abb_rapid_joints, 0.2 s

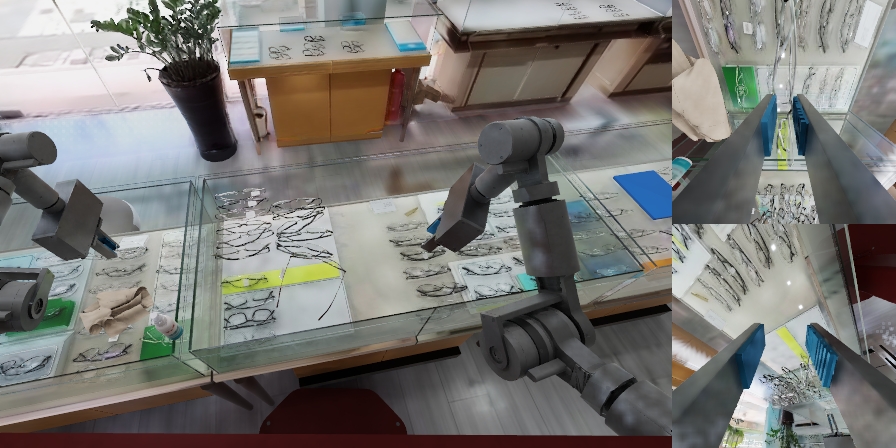R joints 149 -110 86 64 5 -114 -46, 440 -207 136, 10 24 -97, -92 39 0, 38. L joints -130 -72 95 -55 -22 94 -95, 454 528 55, 2 -8 -100, 98 19 0, 15. Torso joints 348. Base. Head 0 55. Camera 60 0 704, 59 0 -81, 0 -100 1
T_ROB_R: MoveAbsJ [148.7,-110.0,86.1,63.7,5.0,-114.1,-45.9], vmax, fine, tool0;
T_ROB_R: g_MoveTo 37.5;
T_ROB_L: MoveAbsJ [-130.1,-71.8,95.4,-54.5,-22.3,94.1,-95.0], vmax, fine, tool0;
T_ROB_L: g_MoveTo 14.6;
Set_torso [347.8];
Set_base [0.0,0.0,0.0];
Set_head [0.0,54.9];

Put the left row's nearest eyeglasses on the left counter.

T_ROB_R: g_MoveTo 36.0;
T_ROB_L: MoveAbsJ [-129.7,-72.1,96.0,-49.8,-22.5,89.5,-93.8], vmax, fine, tool0;
T_ROB_L: g_MoveTo 9.3;
Set_base [0.0,0.0,0.1];
